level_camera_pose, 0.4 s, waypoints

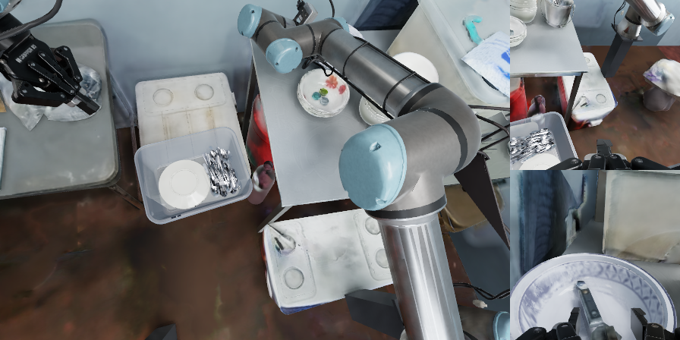R 302 629 655, 85 46 26, 33 -7 -94, 56. L -239 417 256, 61 74 -28, -12 -26 -96, 0. Camera 701, 11 93 34, 99 -11 0
R575657414585546526533493406056 L440604314561574472488474404000

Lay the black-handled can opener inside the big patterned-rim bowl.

R569639412585546526533493406056
